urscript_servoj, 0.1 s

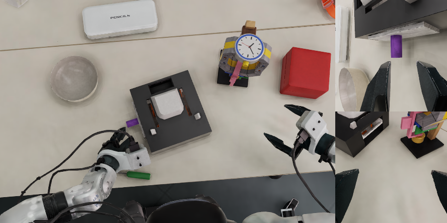R joints -37 -109 85 -1 91 -42 45, 239 -258 112, 63 63 -45, 70 -71 -1, 82. L joints -47 77 -67 -50 -25 49 16, 261 108 52, 68 -35 -64, -72 -16 -68, 29. Camera 93 22 938, 24 -3 -97, -12 -99 0
servoj([-0.6374, -1.9105, 1.4910, -0.0168, 1.5960, -0.7294, 0.7851]) # right
rq_move(0) # right
servoj([-0.8225, 1.3523, -1.1712, -0.8717, -0.4359, 0.8535, 0.2859]) # left
rq_move(165) # left

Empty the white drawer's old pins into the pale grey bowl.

servoj([-0.8254, 1.3684, -1.1898, -0.8599, -0.3924, 0.8103, 0.2878]) # left
rq_move(162) # left
